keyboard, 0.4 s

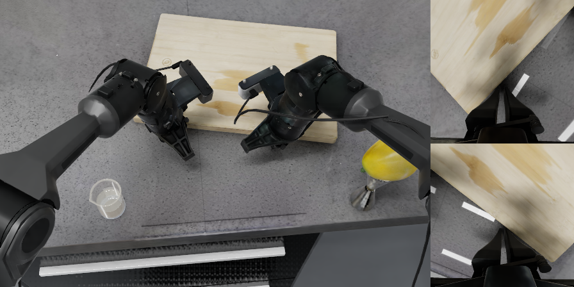R 110 695 439, -11 98 18, 86 0 51, 6. L -72 696 462, 14 95 29, 55 17 -82, 6. Camera 711, 0 85 53, 100 0 0

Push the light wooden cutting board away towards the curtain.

R> a2 w20 e1 x1 L> a1 w19 q1
